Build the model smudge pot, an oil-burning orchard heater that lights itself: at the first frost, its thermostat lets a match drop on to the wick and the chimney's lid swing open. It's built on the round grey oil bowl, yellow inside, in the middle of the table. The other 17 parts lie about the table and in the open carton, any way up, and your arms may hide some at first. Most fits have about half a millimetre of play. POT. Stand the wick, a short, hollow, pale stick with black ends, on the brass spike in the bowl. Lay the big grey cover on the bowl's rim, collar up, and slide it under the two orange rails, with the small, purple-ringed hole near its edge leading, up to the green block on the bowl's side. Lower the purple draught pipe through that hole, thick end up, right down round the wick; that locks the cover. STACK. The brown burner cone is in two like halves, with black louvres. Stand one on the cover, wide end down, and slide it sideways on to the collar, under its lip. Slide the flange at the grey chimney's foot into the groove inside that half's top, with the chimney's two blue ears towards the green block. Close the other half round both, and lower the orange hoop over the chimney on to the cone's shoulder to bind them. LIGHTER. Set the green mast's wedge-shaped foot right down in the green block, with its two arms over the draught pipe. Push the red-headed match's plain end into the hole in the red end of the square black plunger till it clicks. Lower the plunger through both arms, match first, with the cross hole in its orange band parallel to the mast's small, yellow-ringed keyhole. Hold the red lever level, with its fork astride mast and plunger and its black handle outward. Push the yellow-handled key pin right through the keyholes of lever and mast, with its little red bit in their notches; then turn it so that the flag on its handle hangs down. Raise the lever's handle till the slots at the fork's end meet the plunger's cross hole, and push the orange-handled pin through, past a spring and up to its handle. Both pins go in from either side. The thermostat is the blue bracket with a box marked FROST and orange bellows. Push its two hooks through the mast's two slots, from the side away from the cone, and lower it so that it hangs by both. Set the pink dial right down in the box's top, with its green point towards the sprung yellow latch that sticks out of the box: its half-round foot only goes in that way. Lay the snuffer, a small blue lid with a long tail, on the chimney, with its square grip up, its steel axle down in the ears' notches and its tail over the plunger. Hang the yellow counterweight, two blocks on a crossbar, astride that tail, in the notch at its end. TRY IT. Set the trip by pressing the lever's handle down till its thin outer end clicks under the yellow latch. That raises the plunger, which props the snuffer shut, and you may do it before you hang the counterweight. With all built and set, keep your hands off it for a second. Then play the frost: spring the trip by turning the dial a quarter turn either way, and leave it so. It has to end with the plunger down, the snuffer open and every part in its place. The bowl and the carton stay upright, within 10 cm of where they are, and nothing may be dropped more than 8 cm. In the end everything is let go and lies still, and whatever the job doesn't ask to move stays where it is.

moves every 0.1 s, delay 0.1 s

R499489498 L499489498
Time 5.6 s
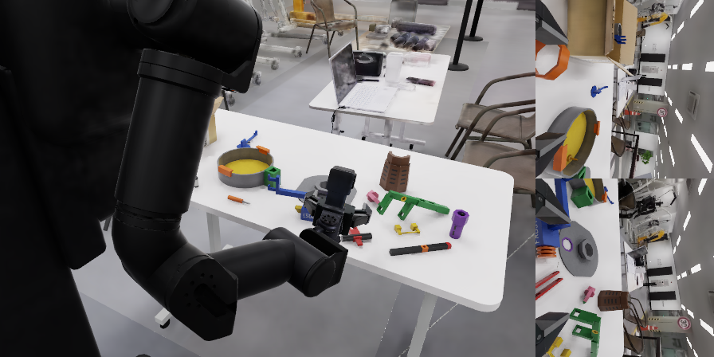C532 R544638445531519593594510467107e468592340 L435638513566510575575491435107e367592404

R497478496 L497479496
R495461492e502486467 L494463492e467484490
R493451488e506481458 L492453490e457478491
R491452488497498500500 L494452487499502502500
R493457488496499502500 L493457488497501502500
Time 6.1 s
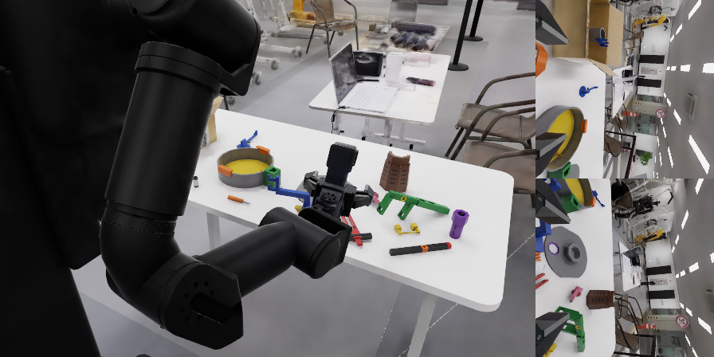C532 R541617441531521593593511466107e470586328 L433618510566512574575491435107e354585402

R501468486492501504500e517481469 L489469494493501505500e459476504
R505479485488502506500e528482470 L488479499489501507500e455476516
R505486486485500507500 L489485501488502510500
R508487486485501507500 L488488503487501510500
R512486486485502507500e532501501 L487489506486501510500
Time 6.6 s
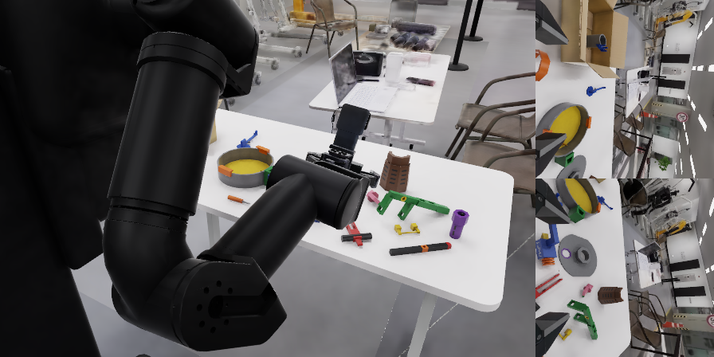C532 R543611434529545585591516461107e479582321 L427611510563534569576487437107e341578406

R513485487485502507500e538507511 L487489507487501510500e485498529
R514485488484501506500 L487486510488501510500e491504536
R515484489485502506500 L487487510487501510500
R517482490486502506500 L487484512488501510500
R518481492487503507500e565492521 L487484514489500510500
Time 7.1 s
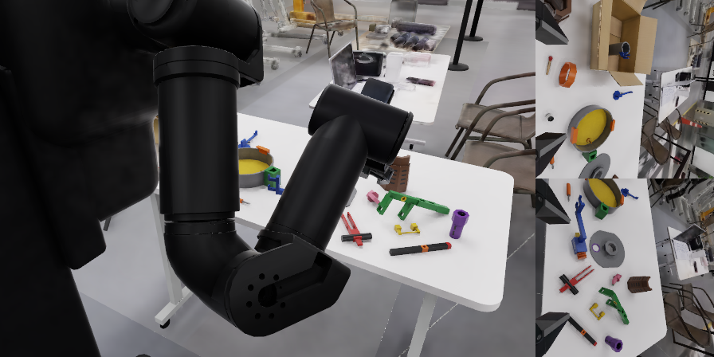C532 R546607427521571567587518454107e497584328 L421609510556564553578482440107e337578423

R519485486485503508500e577464492 L486485516490500509500
R517487482483503509500e579444476 L489486516491500507500e493490555
R515491482483503508500e568440474 L491489514494499505500e477473543
R512497483485502506500e550447479 L490497507493500507500
R507502489491500503500 L492499502491501506500
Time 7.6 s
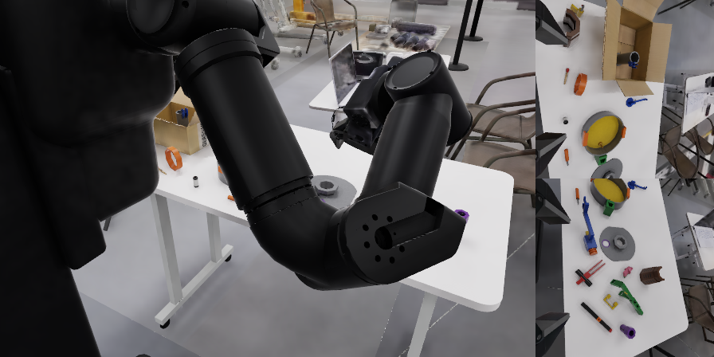C532 R551602422515585551583517447107e521572326 L416604514547579540580482443107e336576445

R502501494495500503500 L492498504492501506500e482467529
R503500496495501502500e515478495 L493498505494500505500e484467525
R503500497497501501500e510482495 L492500503493500506500
R500501497 L492499501492500506500
L494499502496500504500
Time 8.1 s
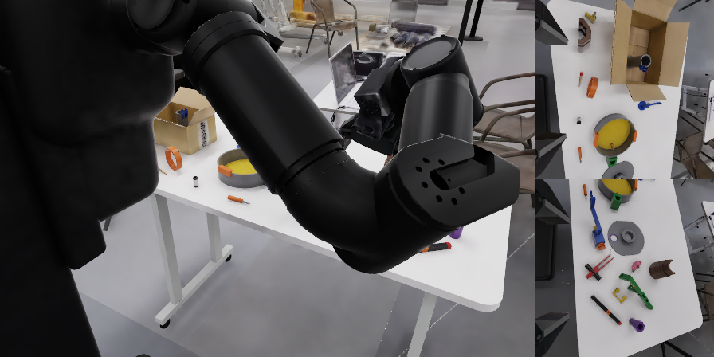C532 R552602420512588546582517445107e529561324 L413603515540587529581481445107e330563457

L497501502
L499502500
hold
hold
hold
L509506496500503501460
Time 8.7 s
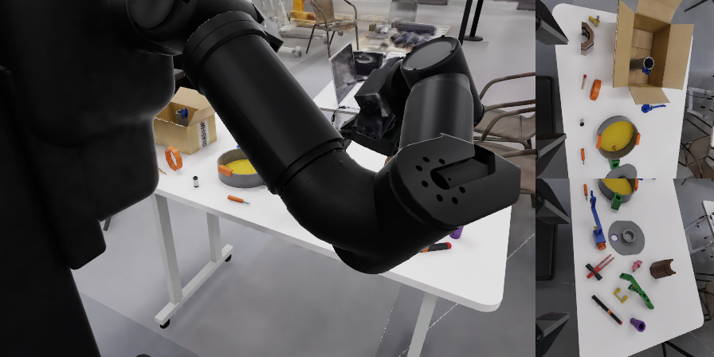C532 R552602420512588546582517445107e529561323 L412603516538588528581482445103e330559462

L520511493500505502460
L529512491500508502460
L532513490501509502460
L533514490501508502460
L523508492501506501470
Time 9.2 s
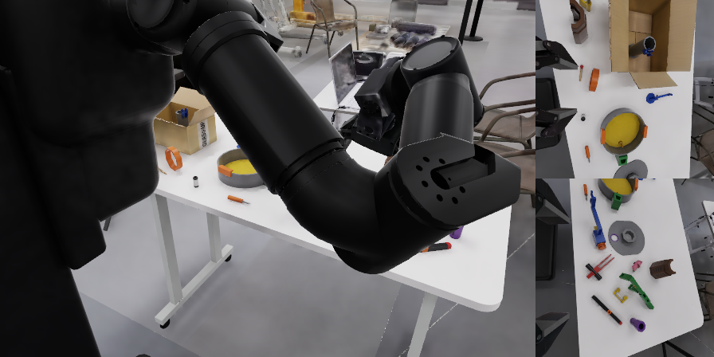C532 R552602420512588546582517445107e529561323 L425610511538589524575485436039e333558468

L523508493501506502486e512498518
L529511492501507502500e520507519
L533514491501508502500
L523507495501505500500
L524507495501505500500
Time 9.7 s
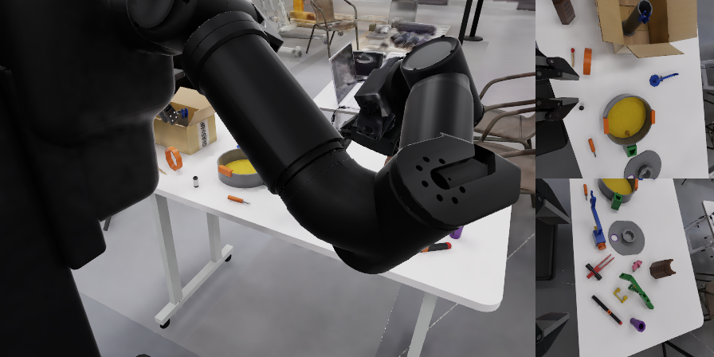C532 R552602420512588546582517445107e529561323 L436616507538590521569488428025e343562476

L528511494501507502500
L535514489500509502500
L524507495501505501500
L524507494501505501500
L528511493501507502500
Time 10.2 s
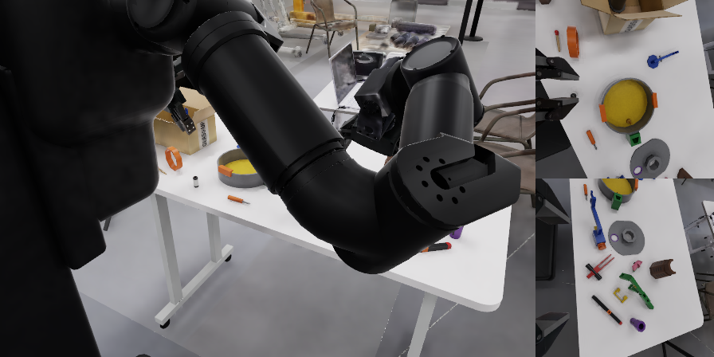C532 R552602420512588546582517445107e529561323 L448622504536591519561492421025e355571479

L535514489500508501500
L524508495501505500500
L523508493501505501500
L528511492501507502500
L535514489500509502500e535504509
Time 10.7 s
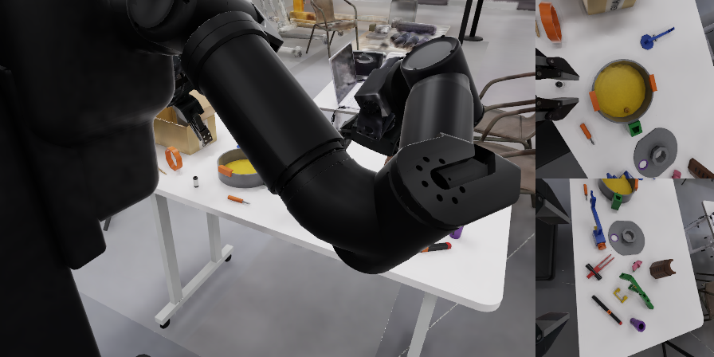C532 R552602420512588546582517445107e529561323 L461629499535592516552495415025e369576481

L524507494500505501500e521498509
L522507495501505501500
L528512493501507502500
L533514488500508502500
L523507493500505501500
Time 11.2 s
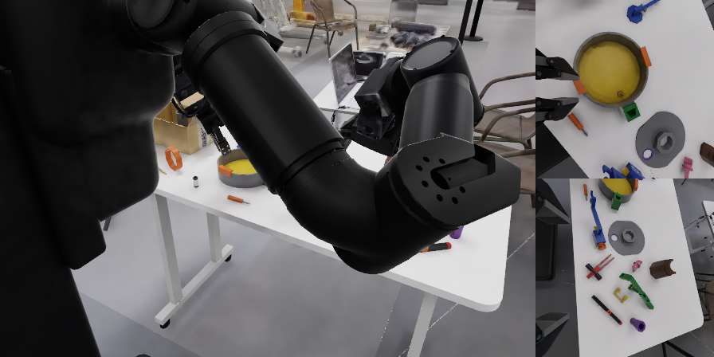C532 R552602420512588546582517445107e529561323 L476636495533594512541497409025e383577484

L518507495501504501500e516493508
L518510497501504501500e515492508
L517510497501504501500
L514507497500503500500
L512506497500502500500
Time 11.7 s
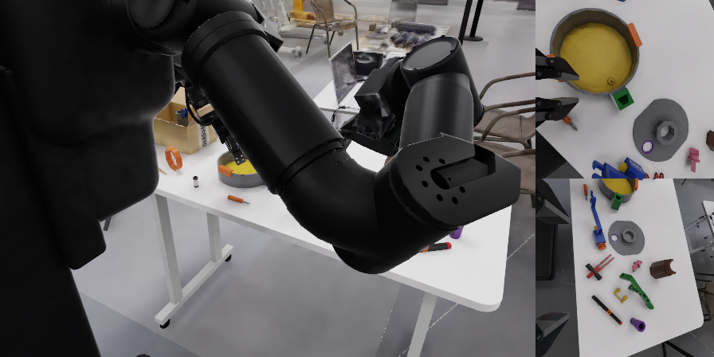C532 R552602420512588546582517445107e529561323 L482640493533594511536498407025e391576485

L509504499
L507503499500501500500
L506504500e505494505
L506505500e505494505
L504505501501501501500
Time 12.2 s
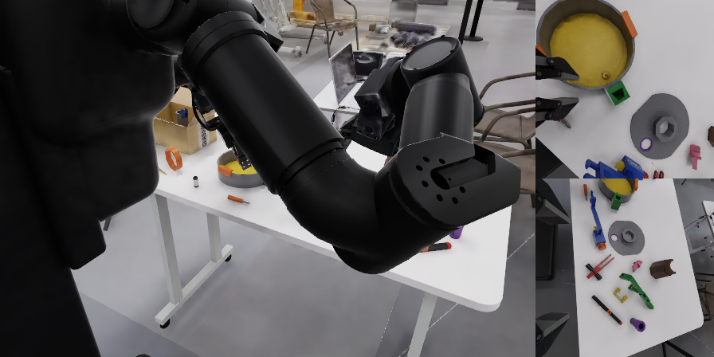C532 R552602420512588546582517445107e529561323 L485643493532594510534499406025e394576485

L504505501
L505502499
L503500500
L502498500
L501498500
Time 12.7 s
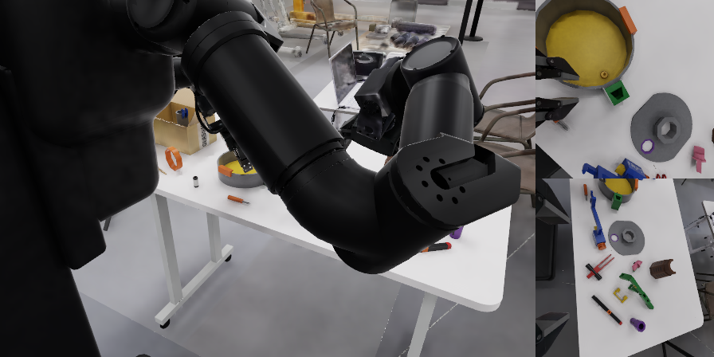C532 R552602420512588546582517445107e529561323 L487645493532594511534499406025e396575486

L501499500
L501499500
L501499501
L504503503500501499500
L507508505
L506513504
L506514502
L504514501
L503508500
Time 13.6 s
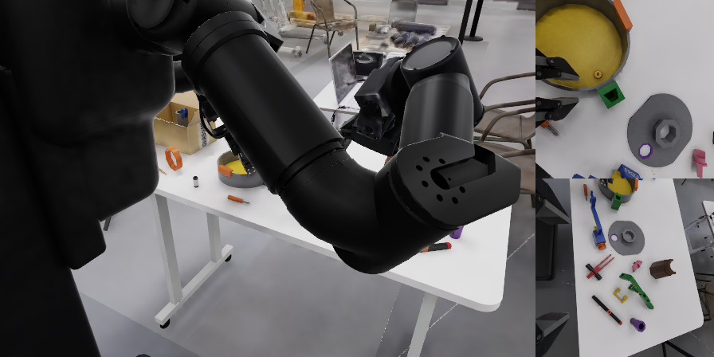C532 R552602420512588546582517445107e529561323 L489650494533594510533499406025e398575485

L502506500
L503506500
L502508500
L502506500
L502506500
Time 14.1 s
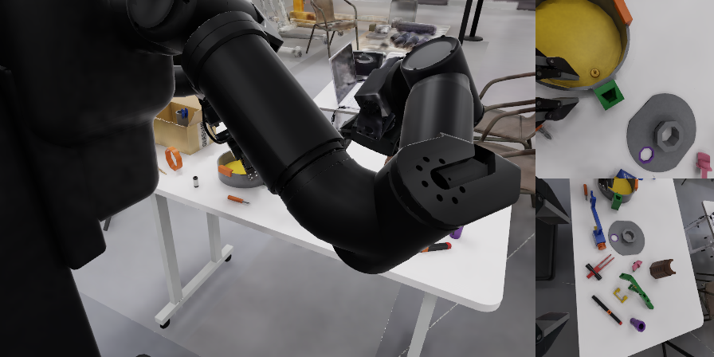C532 R552602420512588546582517445107e529561323 L490653495533594510533499406025e400575485

L503506501
L502505500
L501503500
L500501500500500499475
L500501500500500499475
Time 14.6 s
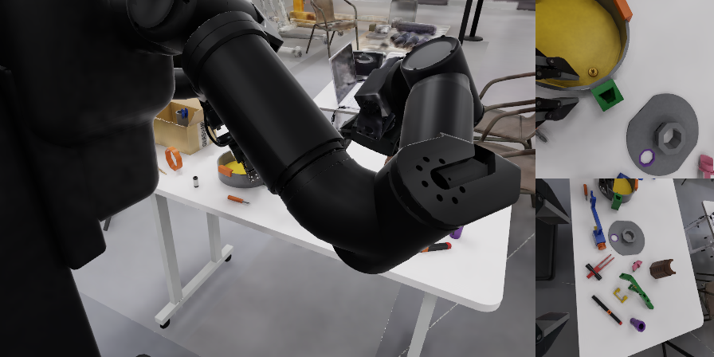C532 R552602420512588546582517445107e529561323 L491654495533594511533499406015e401576484

L499501499500500500486
L499502499500500501494
L499502499500500500494
L499502499500500500494
L499502499
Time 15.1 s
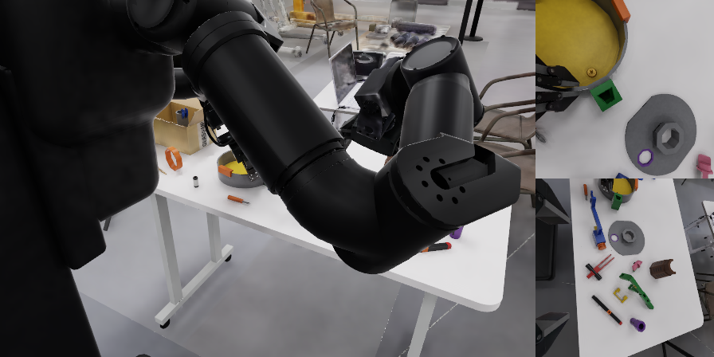C532 R552602420512588546582517445107e529561323 L491654495534594511533499406007e400575485

L499502499
L499501499
L499501499
L499502499
L499502499
L499501499
L499501499
L499501499
L499501499
L499501499
L499501499
L499501499
L498501498500504500494
L496501497500507500494
L493501495500513501494
L492501494500517501494
L490501494500519501494
L490501495500519501494
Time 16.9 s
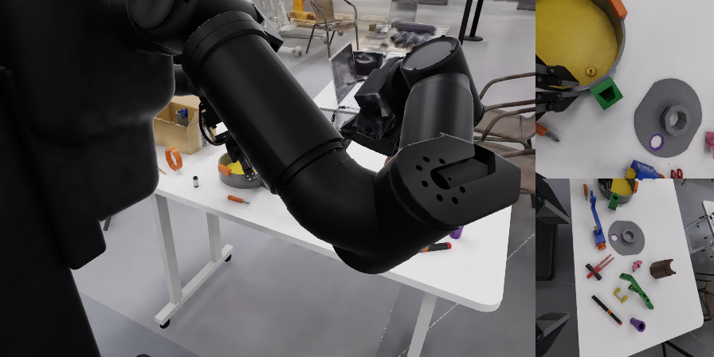C532 R552602420512588546582517445107e529561323 L489654493536593502508499400008e398570489

L490500497500519501494
L490500498501518501494
L490500500501518501493
L491500500501519501493
L491500502501518501494
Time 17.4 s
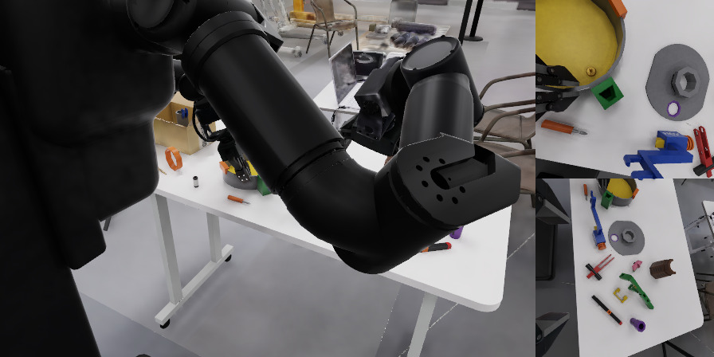C532 R552602420512588546582517445107e529561323 L486655492535593491478499402008e396564494

L491500502500518501493
L492500504500518501493
L492500504501518501493
L493500505501518500493
L493500506500518500493
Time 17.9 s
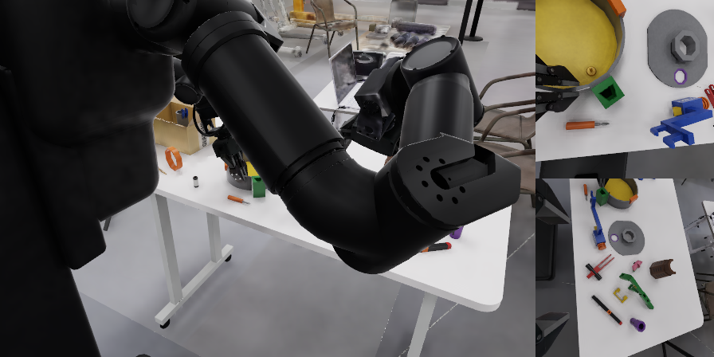C532 R552602420512588546582517445107e529561323 L482655492530593481448499415008e396557498

L494500508501518501493
L494500509501518501493
L495500509501518500493e503499500
L496500509501517500493e503501499
L499500505500510500493
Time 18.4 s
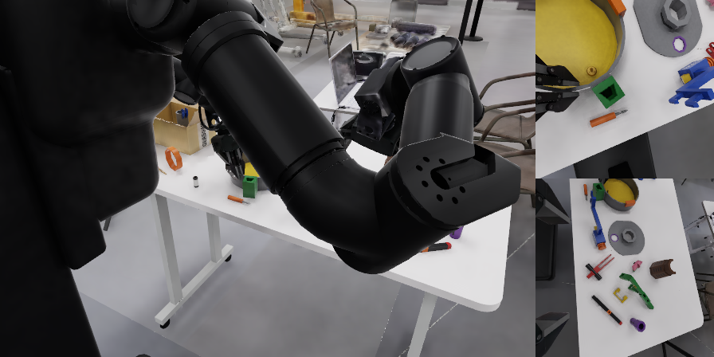C532 R552602420512588546582517445107e529561323 L479655496522594473422500437008e398555499

L500500504500509500493
L499499506500513500493
L499499506501512500493
L500499506501509500493
L501499505501509500493
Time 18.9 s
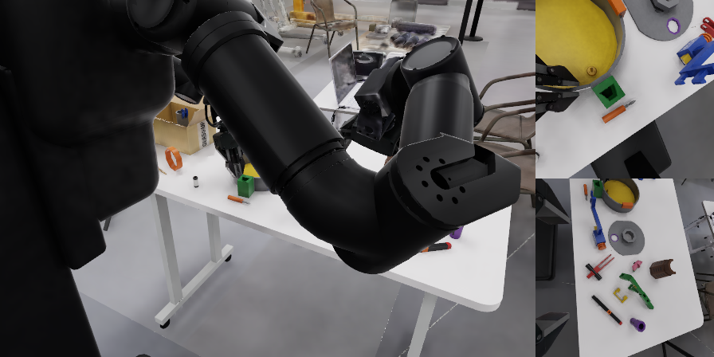C532 R552602420512588546582517445107e529561323 L479655498517594469413500450008e400555498

L501499504501505500514
L501499502500502500511
L501499501500501500509
L502499501
L502498500
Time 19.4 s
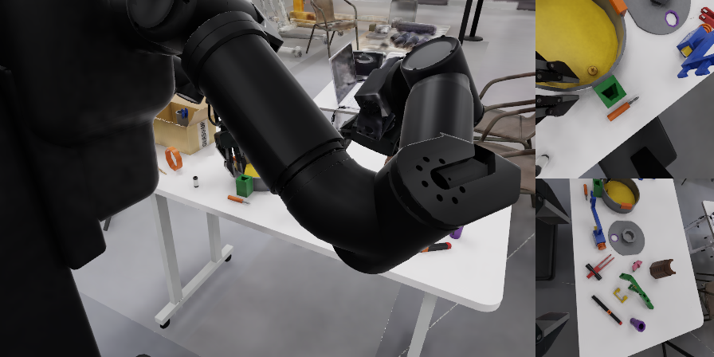C532 R552602420512588546582517445107e529561323 L479655499515594469411499455018e402555498

L501498500
hold
L501499502
L501499502
hold
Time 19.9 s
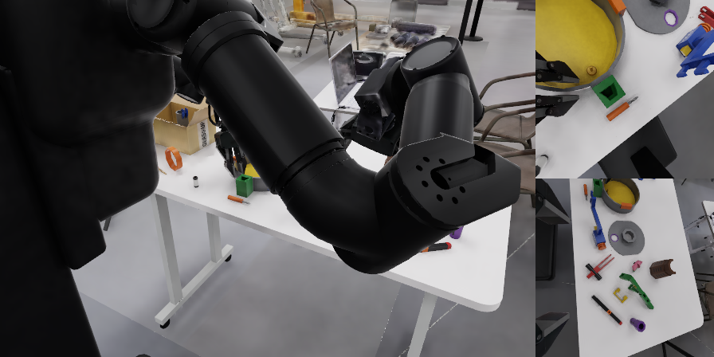C532 R552602420512588546582517445107e529561323 L479655499515594469411499455018e402554498

hold
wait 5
L499494502
L498488504
L493479506
L488474505
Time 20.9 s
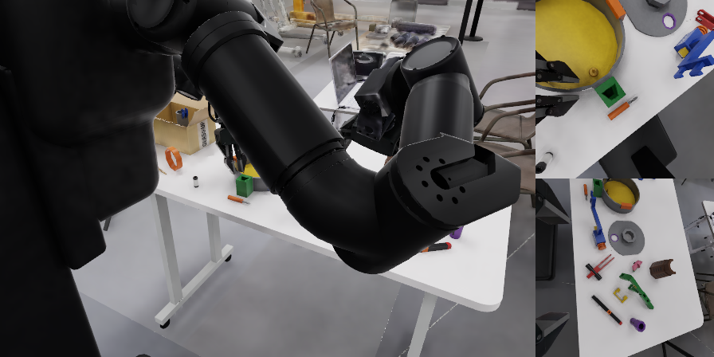C532 R552602420512588546582517445107e529561323 L478651500515594469410499455018e399552499

L479476500502500500514
L472481494503501501514
L479490494502501501510
L482495494506503502500
L478497493511505504500
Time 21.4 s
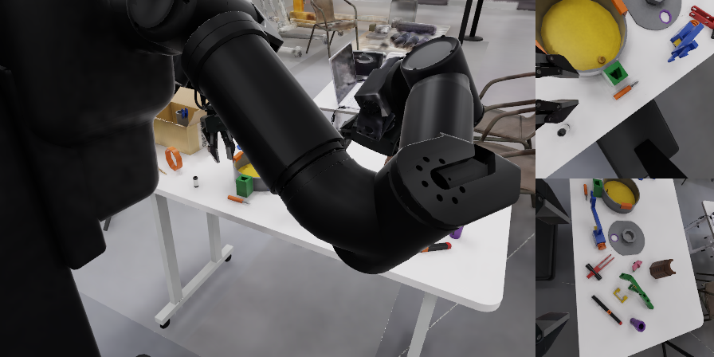C532 R552602420512588546582517445107e529561323 L468643499513596474410501457031e389545503

L477498490514508505500
L481499492516509505500
L482500491516509505500e498496501
L482500491516509506500e501498500
L480501490515508506500
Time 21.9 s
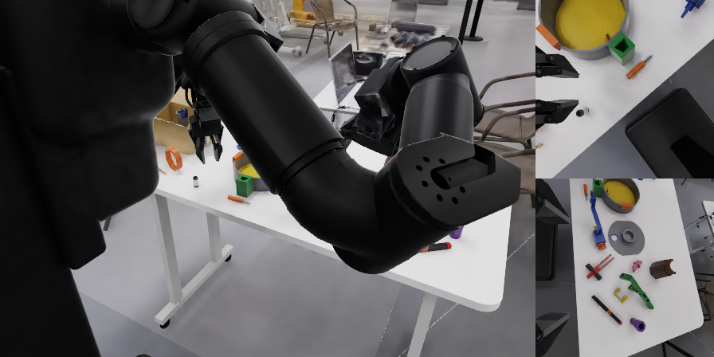C532 R552602420512588546582517445107e529561323 L457642496501600505404502473031e387541504

L481502490514509506500
L487502492508506504500
L489504494506504503500
L489505498506503502500
L489507495505503502500
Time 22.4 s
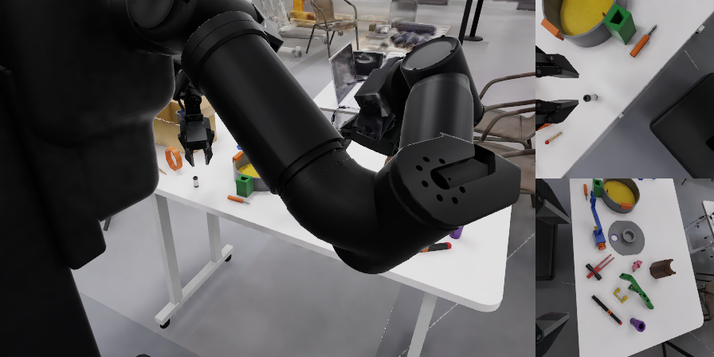C532 R552602420512588546582517445107e529561323 L452643495497598520402501481031e389540504

L491506497504502502500
L494504497502502502500
L495505498
L497506500501500500500
L497508501501500500500
